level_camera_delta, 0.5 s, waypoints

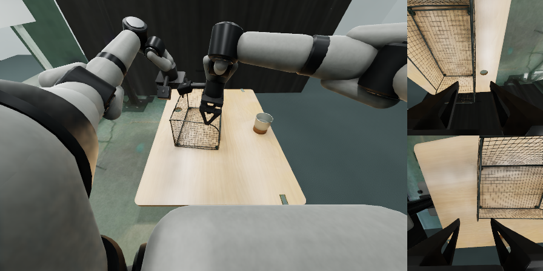R 16 314 400, -15 99 -1, 11 3 99, 62. L -120 315 551, 4 97 24, -99 1 12, 62. Base. Camera 513, 0 72 70, 100 0 0

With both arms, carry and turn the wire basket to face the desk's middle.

R502499506503501500499 L500500500500500500499 B500500500
